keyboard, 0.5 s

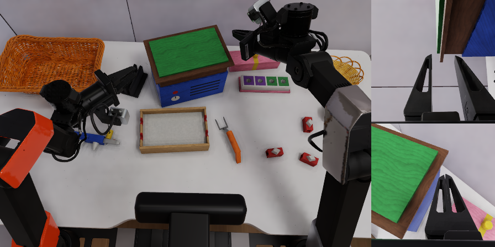R 141 556 512, -60 42 68, 75 -1 66, 0. L -127 590 408, 76 0 65, 0 100 -1, 24. Camera 744, 2 91 41, 100 -2 0

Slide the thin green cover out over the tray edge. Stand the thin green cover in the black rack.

R> a11 f7 s3 L> x1
